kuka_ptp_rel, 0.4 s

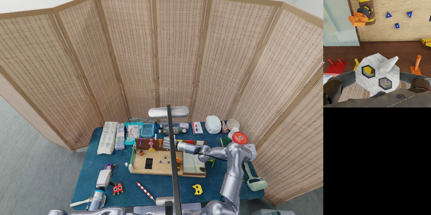R joints 82 -51 9 -104 -68 21 -49, 457 -51 259, 33 -19 -92, 21 97 -13, 67, tips -15 86 133, -23 145 135, -28 81 85, -45 82 78, -63 85 73. L joints -2 -62 1 -107 91 85 6, 293 327 190, 36 -59 -72, 92 8 39, 103, tips 0 66 143, 9 159 146, 16 84 79, 34 90 74, 51 88 66. Camera -105 22 1252, 69 -2 -73, -5 -100 -2

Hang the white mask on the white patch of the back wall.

R: PTP_REL {A1 -7.43, A2 6.02, A3 -1.15, A4 -3.68, A5 -15.48, A6 4.67, A7 -1.30}
R: GRIP(21.5)
L: GRIP(103.0)
